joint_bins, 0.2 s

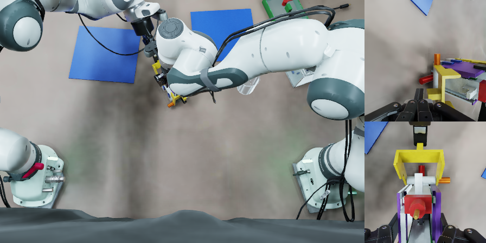R joints 60 29 2 -108 -3 137 30, 307 30 97, 1 0 -100, 52 -85 0, 61. L joints -16 44 -19 -96 -26 114 43, 419 99 59, -60 -35 -72, -61 -37 69, 0. Camera -172 1 1146, 29 0 -96, 1 -100 1

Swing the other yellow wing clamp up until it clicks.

128 128 128 128 128 128 128 59 128 125 127 126 127 128 128 0
